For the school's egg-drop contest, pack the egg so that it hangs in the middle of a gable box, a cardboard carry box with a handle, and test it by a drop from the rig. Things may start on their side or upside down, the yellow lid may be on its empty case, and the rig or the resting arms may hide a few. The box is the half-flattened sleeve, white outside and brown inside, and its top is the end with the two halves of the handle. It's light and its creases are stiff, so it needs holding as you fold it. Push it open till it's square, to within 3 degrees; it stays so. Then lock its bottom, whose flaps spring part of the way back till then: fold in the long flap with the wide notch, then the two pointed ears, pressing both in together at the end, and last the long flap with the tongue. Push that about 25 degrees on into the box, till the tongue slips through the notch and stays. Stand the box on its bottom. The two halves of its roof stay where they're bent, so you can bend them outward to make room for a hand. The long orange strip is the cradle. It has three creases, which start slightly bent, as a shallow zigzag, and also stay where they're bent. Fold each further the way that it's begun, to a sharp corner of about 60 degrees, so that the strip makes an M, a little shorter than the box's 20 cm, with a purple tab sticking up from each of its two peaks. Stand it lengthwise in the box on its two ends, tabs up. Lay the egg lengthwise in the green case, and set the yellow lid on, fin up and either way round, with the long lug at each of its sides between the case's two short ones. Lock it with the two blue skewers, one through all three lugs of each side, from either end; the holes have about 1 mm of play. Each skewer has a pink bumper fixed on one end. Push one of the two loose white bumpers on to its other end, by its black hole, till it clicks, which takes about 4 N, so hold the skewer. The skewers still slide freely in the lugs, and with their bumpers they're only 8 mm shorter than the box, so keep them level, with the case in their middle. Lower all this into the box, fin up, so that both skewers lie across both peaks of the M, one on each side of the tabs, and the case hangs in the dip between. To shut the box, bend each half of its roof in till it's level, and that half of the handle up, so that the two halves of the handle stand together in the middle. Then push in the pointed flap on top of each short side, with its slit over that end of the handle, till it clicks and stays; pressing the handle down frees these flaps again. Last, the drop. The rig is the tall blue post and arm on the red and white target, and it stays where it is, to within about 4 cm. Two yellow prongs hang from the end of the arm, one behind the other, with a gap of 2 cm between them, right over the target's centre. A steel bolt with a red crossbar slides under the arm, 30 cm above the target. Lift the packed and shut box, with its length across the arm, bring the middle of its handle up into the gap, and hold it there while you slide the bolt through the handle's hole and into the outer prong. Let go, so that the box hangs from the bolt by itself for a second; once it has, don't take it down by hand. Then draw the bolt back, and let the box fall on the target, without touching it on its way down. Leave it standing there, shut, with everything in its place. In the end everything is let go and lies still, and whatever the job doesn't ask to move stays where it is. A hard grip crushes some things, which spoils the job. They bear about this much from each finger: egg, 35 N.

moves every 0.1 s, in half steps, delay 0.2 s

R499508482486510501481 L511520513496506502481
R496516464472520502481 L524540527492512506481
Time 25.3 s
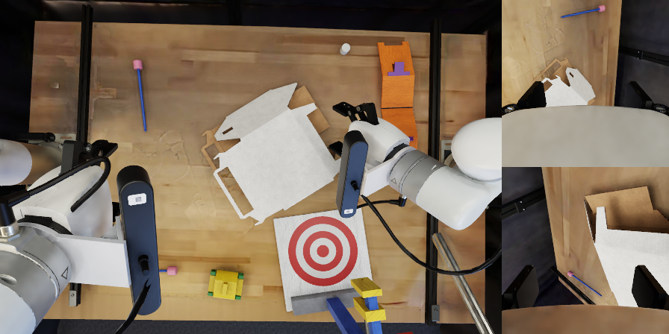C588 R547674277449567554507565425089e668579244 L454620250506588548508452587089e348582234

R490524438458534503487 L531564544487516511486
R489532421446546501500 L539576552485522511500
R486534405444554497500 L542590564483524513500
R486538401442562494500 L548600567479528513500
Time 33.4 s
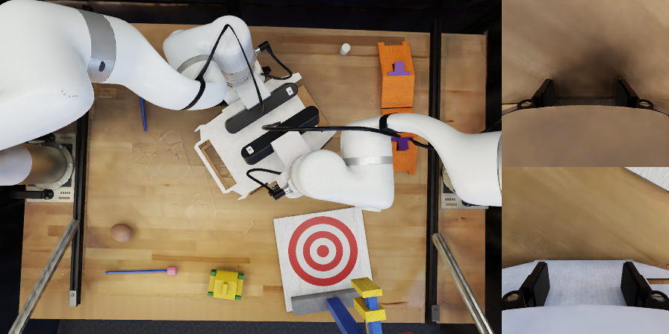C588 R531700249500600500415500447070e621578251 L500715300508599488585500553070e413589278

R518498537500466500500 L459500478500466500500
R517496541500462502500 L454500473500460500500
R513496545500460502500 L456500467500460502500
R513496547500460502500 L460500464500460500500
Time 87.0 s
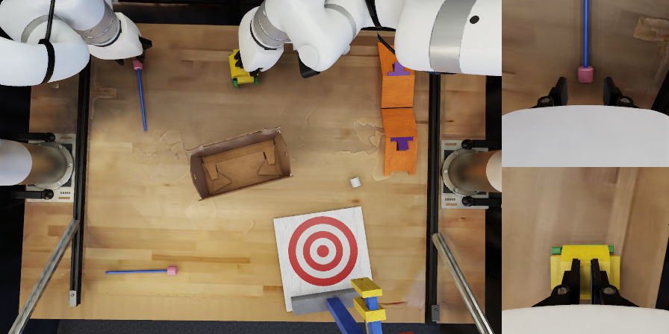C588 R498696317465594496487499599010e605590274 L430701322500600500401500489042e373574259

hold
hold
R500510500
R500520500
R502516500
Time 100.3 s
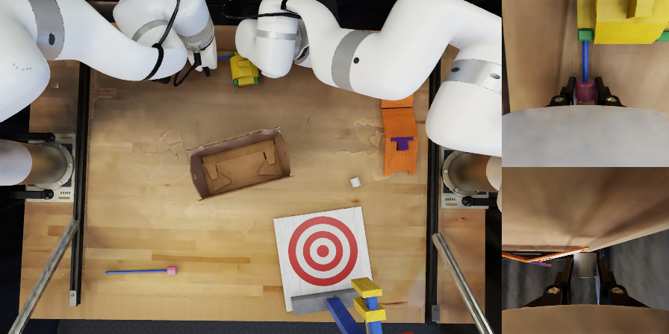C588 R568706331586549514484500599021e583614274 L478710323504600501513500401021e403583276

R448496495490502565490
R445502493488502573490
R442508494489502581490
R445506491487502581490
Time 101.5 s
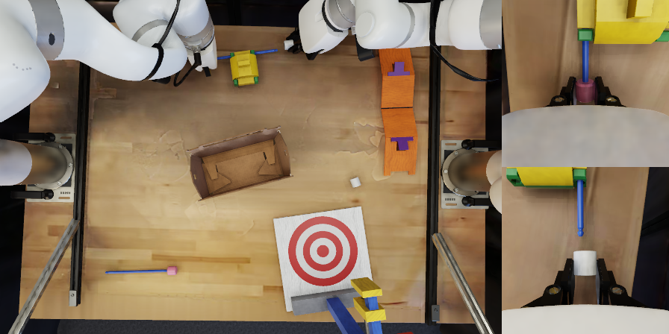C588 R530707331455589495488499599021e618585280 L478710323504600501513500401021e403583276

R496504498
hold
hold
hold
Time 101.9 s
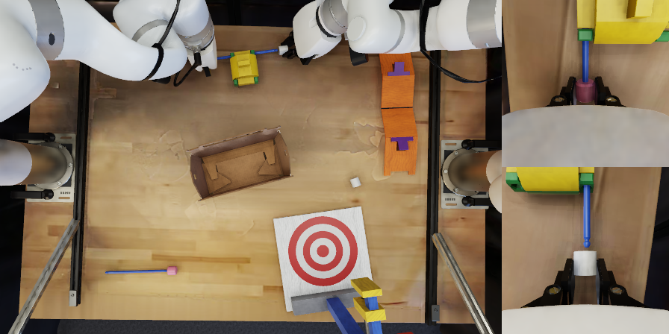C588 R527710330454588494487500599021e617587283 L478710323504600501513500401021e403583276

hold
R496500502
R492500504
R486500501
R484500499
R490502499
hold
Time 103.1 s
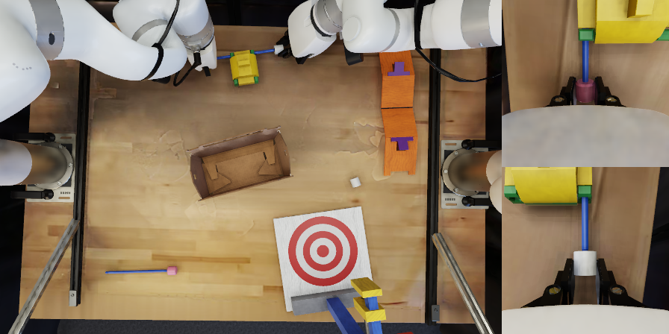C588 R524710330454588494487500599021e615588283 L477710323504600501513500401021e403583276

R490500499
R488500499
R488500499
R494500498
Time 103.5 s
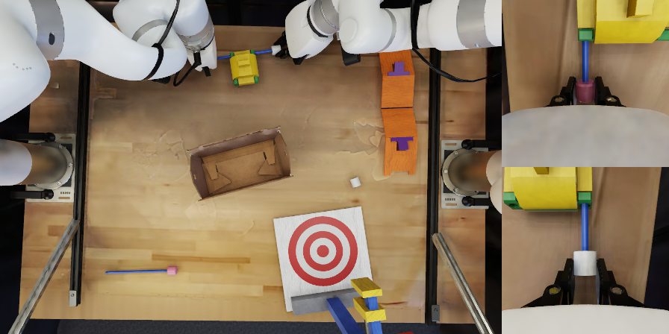C588 R523710330454589494487500599021e614589283 L477710323504600501513500401021e403583276

R496498498
R496498498
R496498498
R496498498
R496498498
R496498498
R496498498
R496498498 L500498498
R496498498 L496498498
R496498498
hold
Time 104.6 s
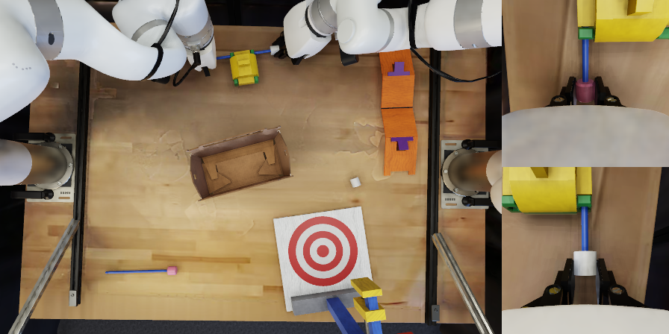C588 R522710330454589494487500599021e614589283 L477710323504600501513500401021e403583276

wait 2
R500500500500500502514 L500500500500500500521
R500500500500500502514 L500500500500500500521
R500500498500500500511 L500500500500500500517
L498502500498500500505
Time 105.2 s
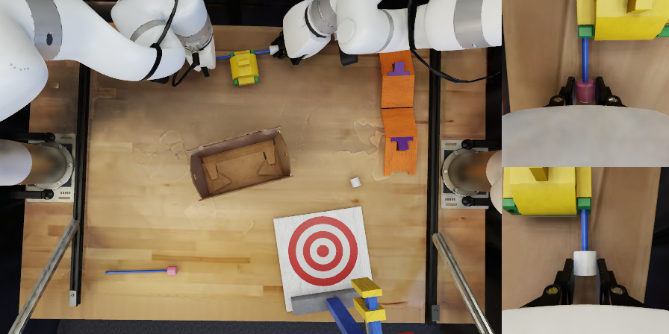C588 R521710330453588494487499599026e614589284 L477710323504600501513500401030e403583276

hold
hold
hold
R500478500 L500476500
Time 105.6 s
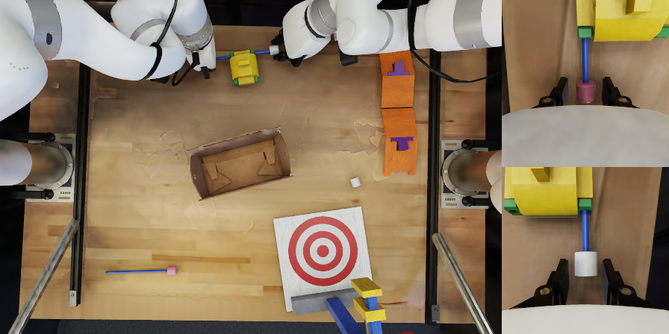C588 R521710329453588494487499599033e614589283 L477710323505600500513500401040e402583276

R500458500 L500448498
R484448495502500498500 L501410486502514498500
R469450486502500494500 L494390466502526498500
R440454472502500492500 L493376452504534498500
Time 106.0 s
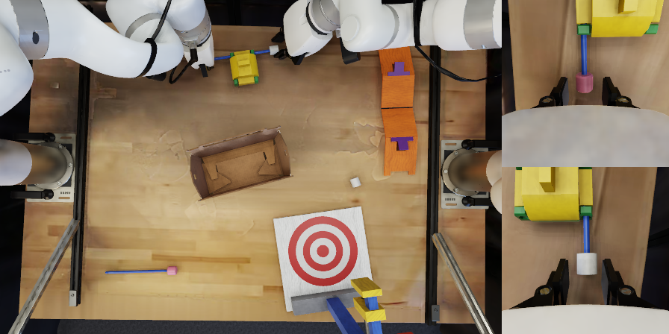C588 R521705329454589494487500599033e615587281 L476702322503600500511499401040e398580273

R422460467503500490500 L491374444502538498500
R420466463503498490500 L492370442502540498500
R426468470503498490500 L493370444504540498500
R447476481504498492500 L492374432504548498500
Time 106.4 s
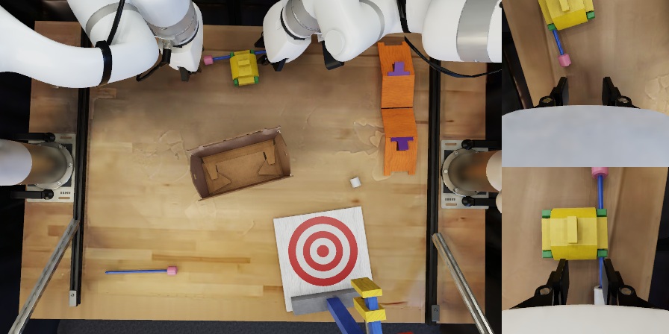C588 R509696321461592495488500599033e611587275 L473677312503600499484500401040e384575262

R461482488 L487382423502554498500
R482492497 L482406403502568498500
R494498500 L477428387504580498500
L472462373504586500500
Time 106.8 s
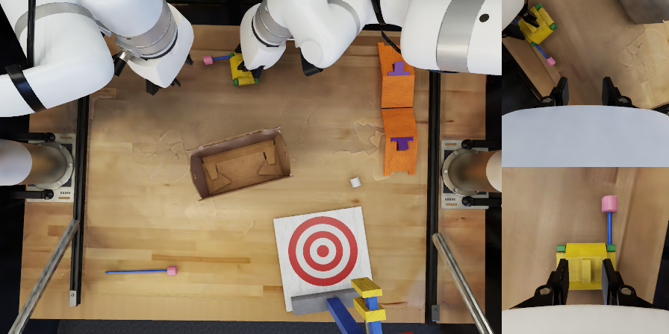C588 R499692317466594496487499599033e606589273 L469653296502600500446501416040e371574253

L470484368502590500500
L466498364502590502500
L466500364502592502500
L464502364502594502500
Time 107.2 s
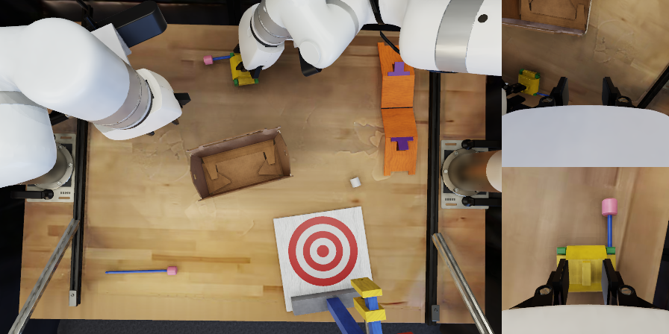C588 R498692317465594496487499599033e605589273 L463645269503600500405503469040e357576247

L464500364502592502500
L466512366502590502500
L468524368502592502500
L467556380500584502500
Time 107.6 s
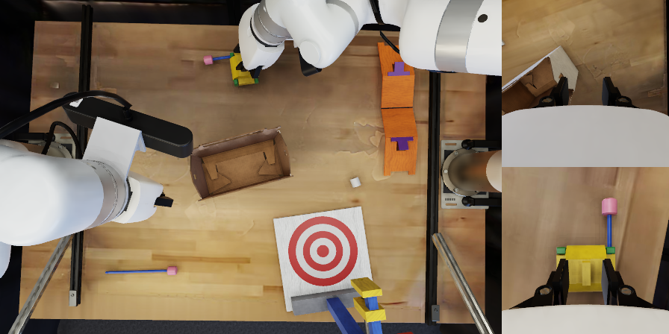C588 R498692317466594496487499599033e605589273 L456645240501600500408501540040e349578249

L469580390500574502500
L469606414502560504500
L473620425502552504500
L472630438502546506500
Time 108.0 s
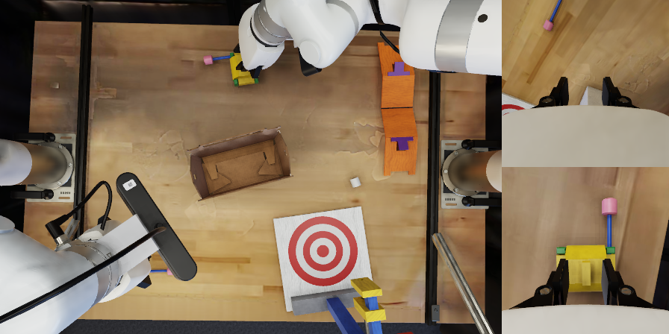C588 R498692317466594496487499599033e605589273 L451658215502600500448501586040e351577252

L472630442500542506500
L475618449502538504500
L475606455502534504500
L480576467500524504500
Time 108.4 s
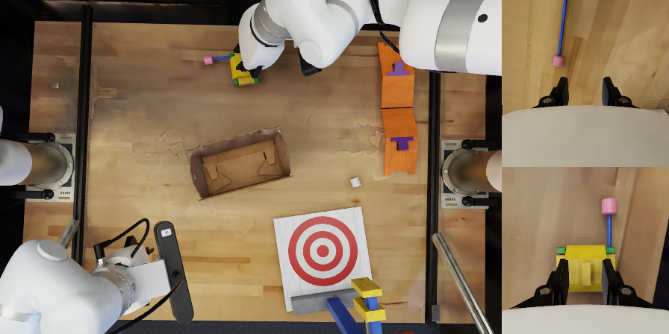C588 R498692317466594496487499599033e605589273 L448683201502600500480501598040e362575251

L485550481500516504500
L493522488500508502500
L496508496
hold
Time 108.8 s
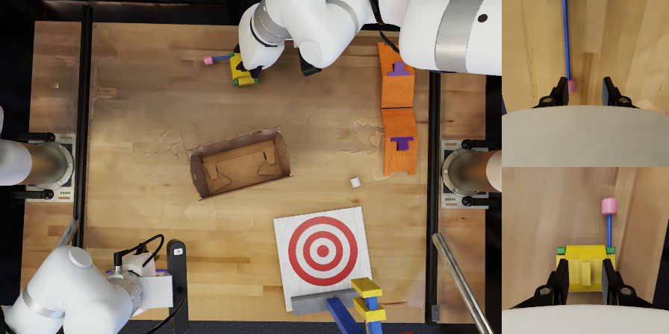C588 R498692317466594496487499599033e605589273 L445697195500600500496500600040e374574249

hold
hold
R500510500500500498495 L511510489
R500522500500500498495 L523520481
R500528500 L530534472
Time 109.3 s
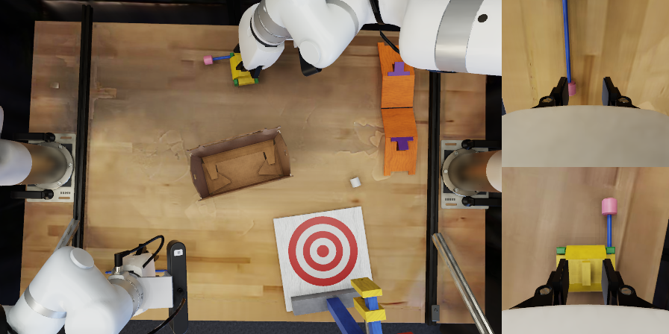C588 R498692317466594496487499599032e605589274 L445698194500600500497500600040e376574249

R500530500 L536542466
R502528500 L523550477
R502526498498498500500 L509554489
R500514498 L500546498
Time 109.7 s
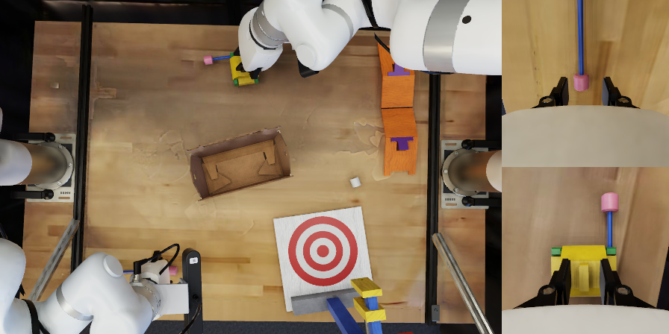C588 R498698318466594496487499599029e603591275 L452706189500600500497500600040e390576247

R500504498 L498534502
L500516502
L498504502
hold
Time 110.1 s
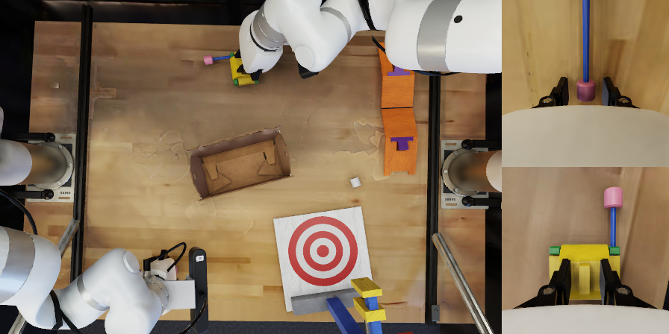C588 R499700318466594495486500599029e603592276 L452714188500600500497500600040e399579246

hold
R500500500500500500471 L500500500500500500460
R500500500500500500471 L500500500500500500460
R500500500500500500483 L500500500500500500472
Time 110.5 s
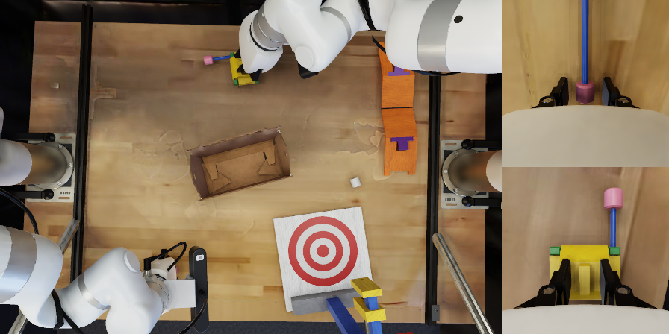C588 R499700318466594495486500599023e603592276 L452714188500600500497500600034e399579246

R500500500500500500491 L500500500500500500480
R500500500500500500491 L500500500500500500480
R500500500500500500491 L500500500500500500480
L500476500
L500452500
L501450520500518498490
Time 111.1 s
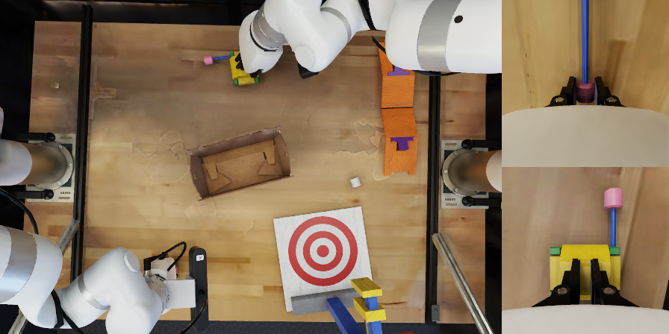C588 R499700318466594495486500599010e603592276 L452713188499600500497500600021e398579246

L501460542500534498490
L495482576502552498490
L492498599502570498490
L487506613502572500490
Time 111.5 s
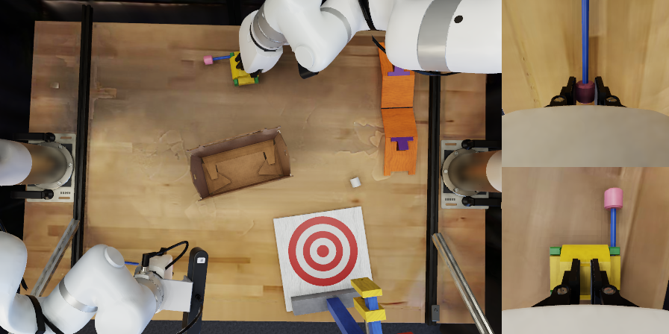C588 R499700318466594495486500599010e603592276 L452704194500600500518500598021e387576248

L490504573502542500490
L491504577502542498490
L495502556500540498490
L491504577502542500490
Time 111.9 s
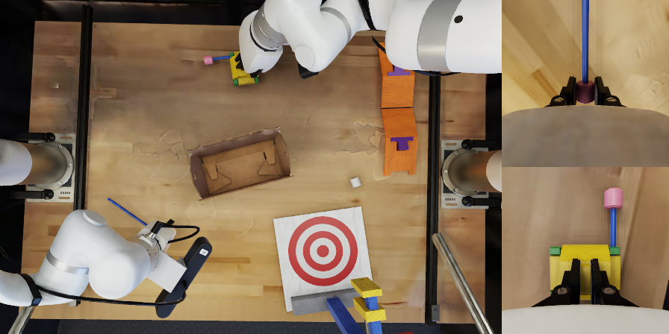C588 R499700318466594495486500599010e603592276 L450704213501600500562499578021e376574250

L495502554502540500490
L491504575502542500490
L490502603502578500490
L491504575500542500490
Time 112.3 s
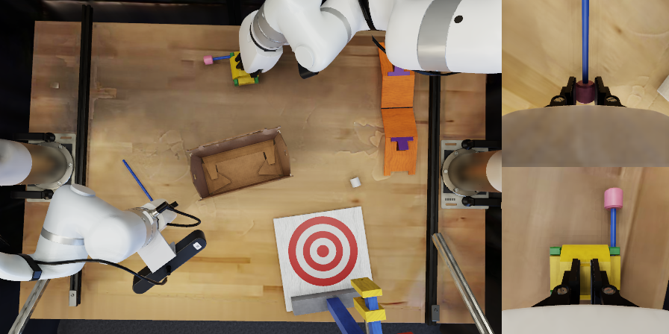C588 R499700318466594495486500599010e603592276 L449705226502600501585498552021e370574251

L491504577500544500490
L490502607502580500490
L486504625502580500490
L487504623502580500490
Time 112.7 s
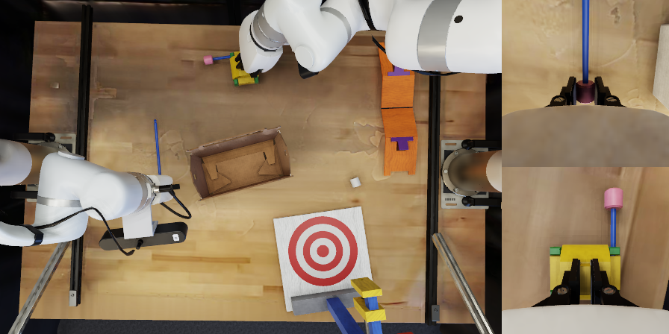C588 R499700318466594495486500599010e603592276 L447705245503600501600497502021e365574254

L487504623502580500490
L487502623502578500490
L487504623502578500490
L491502615500572500490
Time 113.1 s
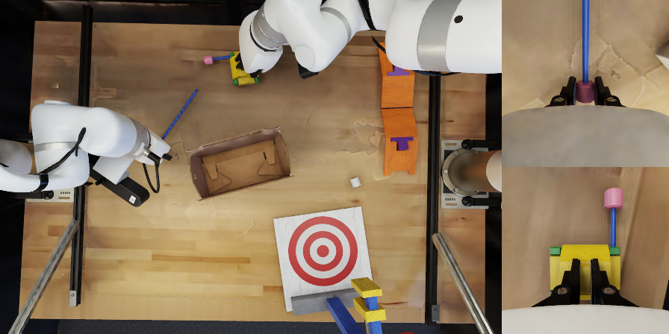C588 R499700318466594495486500599010e603592276 L445706271503600501577498437021e363574257

L489502609502568500490
L493506591502556498490
L497510574502542500490
L507516544502522500490
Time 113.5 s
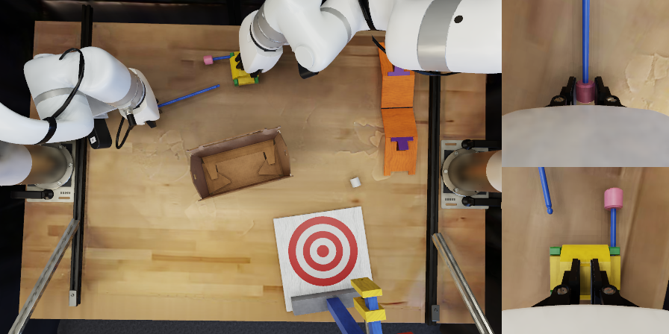C588 R499700318466594495486500599010e603592276 L443706294504600500528499404021e367574261

L517520517
L520514505
L522504505
L516500503
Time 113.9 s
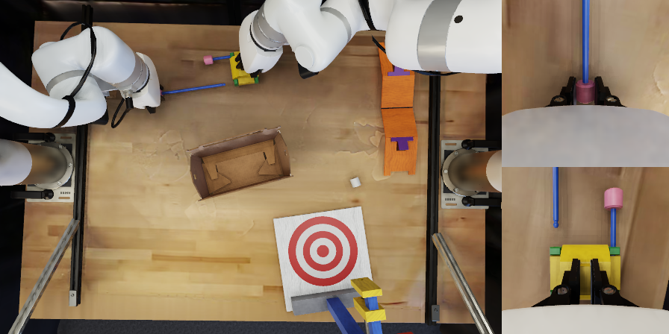C588 R499700318466594495486500599010e603592276 L445710301505600500514500401021e375574263

L504500502
hold
hold
L506498502
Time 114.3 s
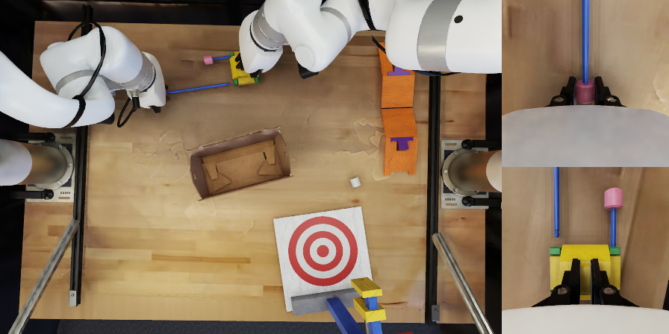C588 R499700318466594495486500599010e603592276 L447710302505600500514500401021e378574263

L512498503
L518500503
L520500505
L512500503
L504500502
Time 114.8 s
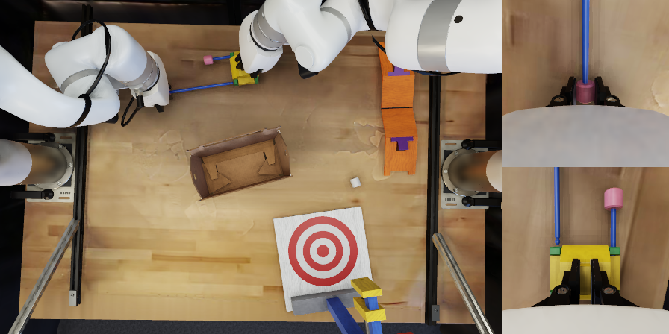C588 R499700318466594495486500599010e603592276 L450710302505600500514500401021e380574263

hold
hold
L512500501
L522500503
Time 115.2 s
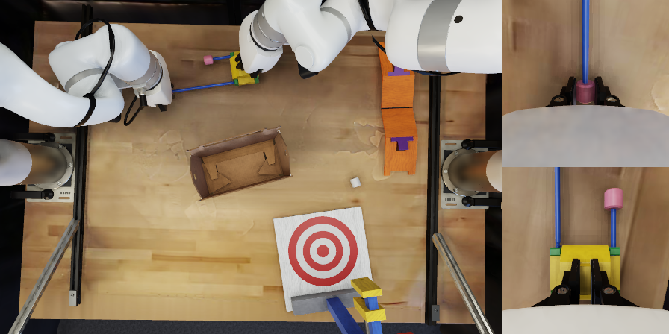C588 R499700318466594495486500599010e603592276 L451710302505600501514500401021e382575263

L532498504
L536500506
L546500505500498500490
L552498505
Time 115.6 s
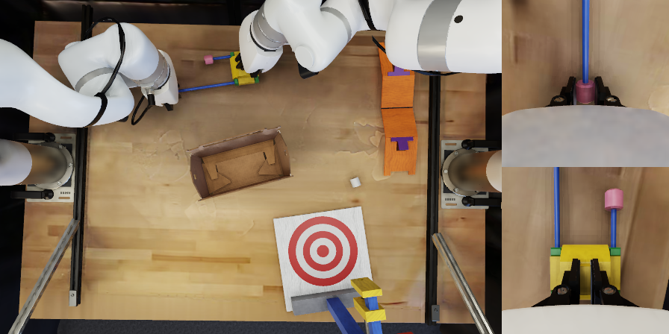C588 R499700318466594495486500599010e603592276 L456710303505600500515500401021e386575263

L557498509
L559498510502498500490
L565498512
L571498512
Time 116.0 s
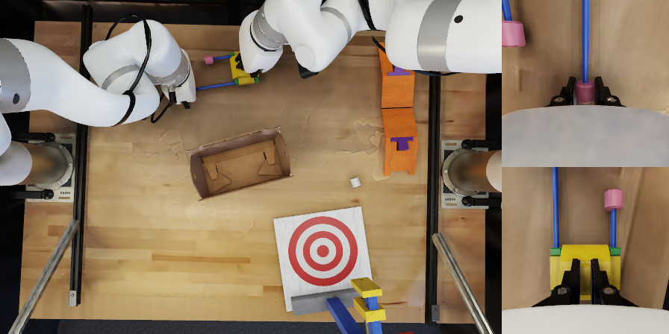C588 R499700318466594495486500599010e603592276 L466710304504600500516499401021e396577262

L559498510
L543498509
L522498507
L506498504
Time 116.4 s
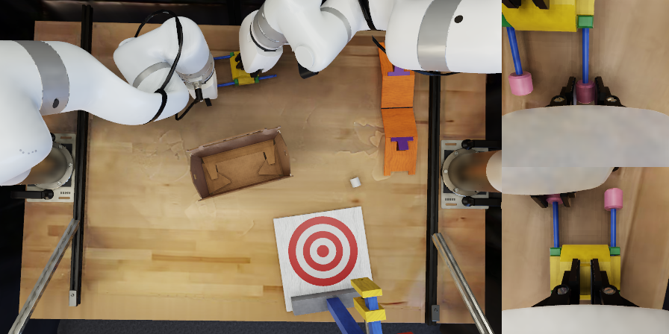C588 R499700318466594495486500599010e603592276 L478710306504600501517500401021e404581262

hold
hold
R500500500500500500533
R500500500500500500533
R500500500500500500526
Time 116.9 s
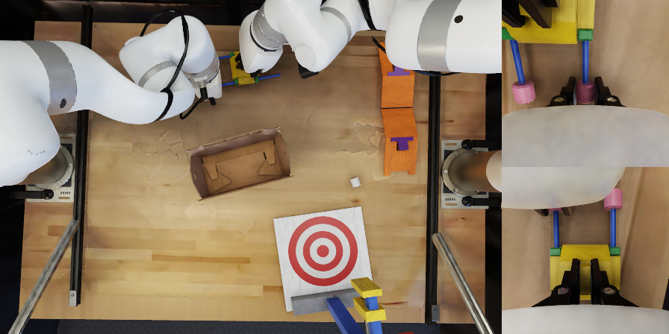C588 R499700318466594495486500599012e603592276 L480710306504600501516500401021e406581262

R500500500500500500509
hold
hold
hold
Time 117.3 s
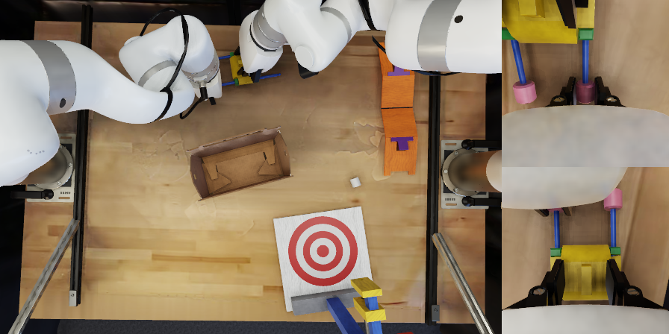C588 R498700318466594495486500599041e603592276 L480710306504600501517500401021e406581262

hold
R504476500
R506452500
R519450489504490500500
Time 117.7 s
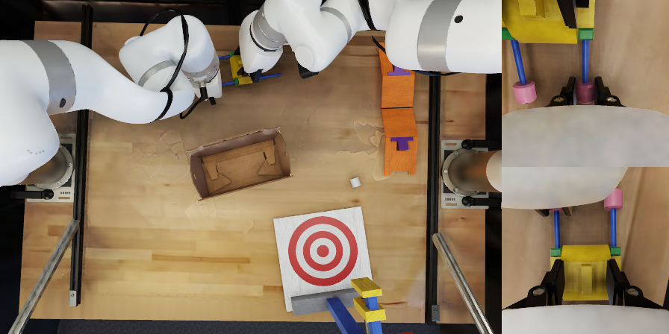C588 R499700317466594495486500599042e603592275 L480710306504600501517500401021e406581262

R534462474506480498500
R559488444506464494500
R575506423508450492500
R591516408507444488500
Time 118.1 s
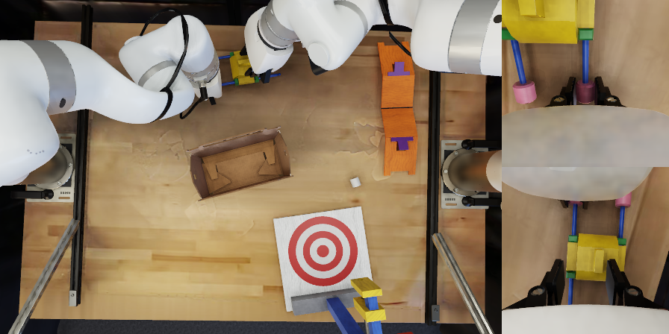C588 R504691313468595494473497596042e610586271 L480710306504600501517500401021e406581262

R594516402505440488500
R596514402504440492500
R598514402502440492500
R598516402502438492500
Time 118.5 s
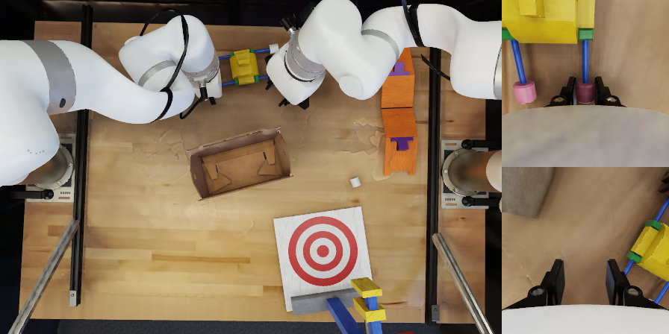C588 R522693294480597487433496575042e620580264 L480710306504600501517500401021e406581262

R596516402500438494500
R598514402496440494500
R596514404496438496500
R594514404494438498500
